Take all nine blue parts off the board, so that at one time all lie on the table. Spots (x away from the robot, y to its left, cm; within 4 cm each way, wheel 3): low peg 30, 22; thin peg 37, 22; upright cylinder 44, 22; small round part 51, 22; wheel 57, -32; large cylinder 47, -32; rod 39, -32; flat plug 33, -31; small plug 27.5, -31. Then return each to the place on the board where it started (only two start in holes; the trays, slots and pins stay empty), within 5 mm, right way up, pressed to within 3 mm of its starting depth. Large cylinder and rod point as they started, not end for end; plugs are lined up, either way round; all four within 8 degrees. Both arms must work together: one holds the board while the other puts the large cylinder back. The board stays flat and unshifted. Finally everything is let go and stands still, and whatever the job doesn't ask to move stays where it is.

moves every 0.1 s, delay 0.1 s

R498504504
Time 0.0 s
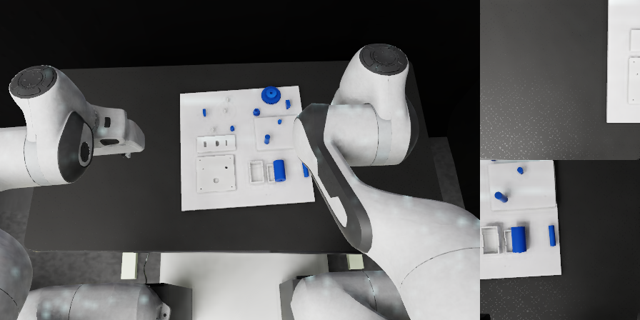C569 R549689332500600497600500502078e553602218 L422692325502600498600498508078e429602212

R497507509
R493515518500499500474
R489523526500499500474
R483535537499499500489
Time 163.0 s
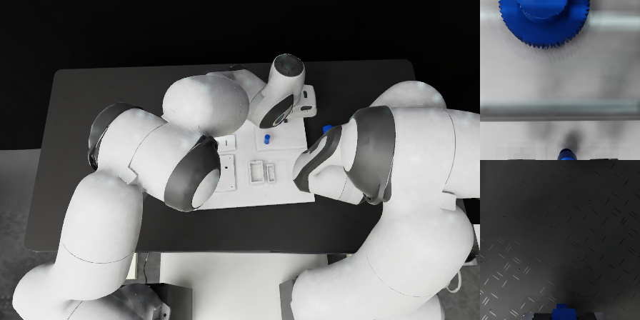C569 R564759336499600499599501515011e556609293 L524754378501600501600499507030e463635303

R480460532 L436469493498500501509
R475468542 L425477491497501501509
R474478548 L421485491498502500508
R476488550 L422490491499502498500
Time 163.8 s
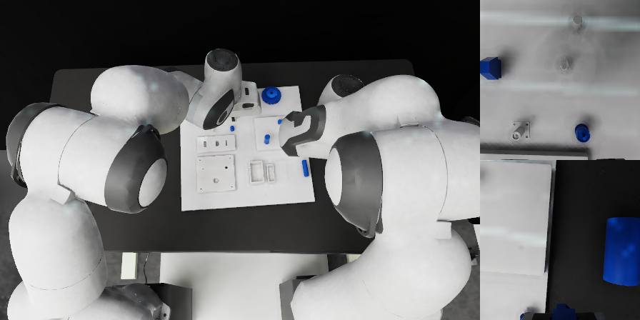C569 R548744361497600501599502515011e549605287 L479746373497600500600503509036e444617295

R478511557498500497490 L430492493500502497500
R478512557498500497490 L431492494500502497500
R477513557498501497490 L431493495500501497500
R477513557498501497490 L431494496500501496500
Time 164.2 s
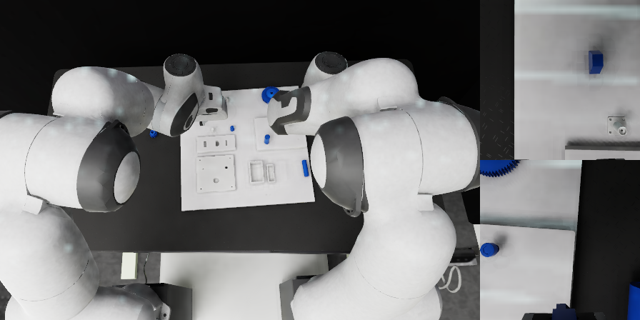C569 R542744374497600501599503515011e547610294 L458746371497600500600503508036e436613293

R478516555499501496490 L434496497500501496500
R480518552499500496490 L438499498500501496500
R485523542499500496490 L449503500500501497500
R489526533499501496490 L459507502501501497500
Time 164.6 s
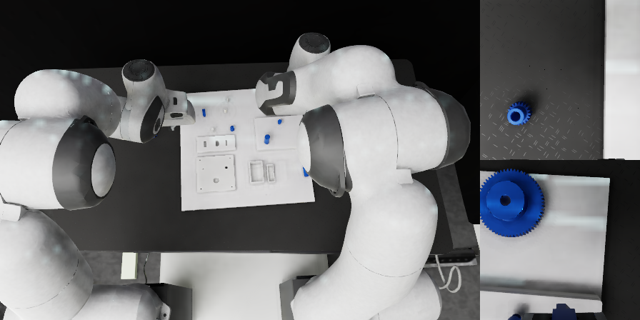C569 R533748389497600501599503515011e543617304 L434747367498600499600503509036e428611290

R495525522499501496490 L476508504501501497500
R499522513499501496490 L489510506501501497500
R501514508499500496490 L498508508500501497500
R501507506500500497490 L502507509500501497500
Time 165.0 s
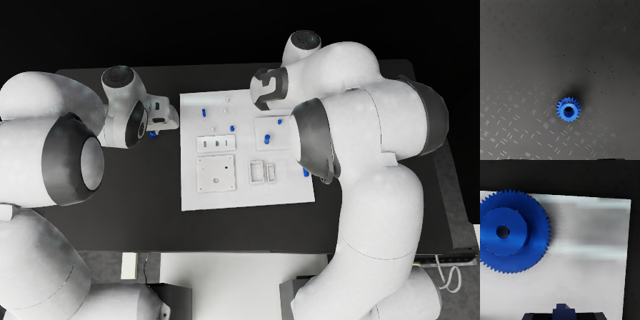C569 R532753393497600500599503515011e542622309 L427749365498600499600503509036e426611290

R501503506500500497490 L503506511500502497500
R501501506500500497490 L503506511500502497500
R501501505500500497490 L503505511500501497500
R501502504500500497490 L503505511500501497500
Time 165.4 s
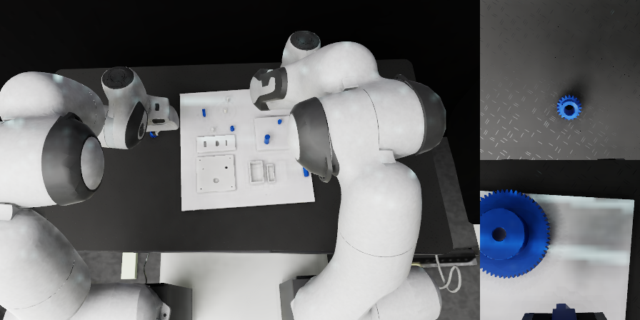C569 R532754394497600500599503515011e541623310 L427749365498600499600502508036e425611291

R501502503 L503505511
R501503503 L503504511
R501502502 L503503509
L502502505
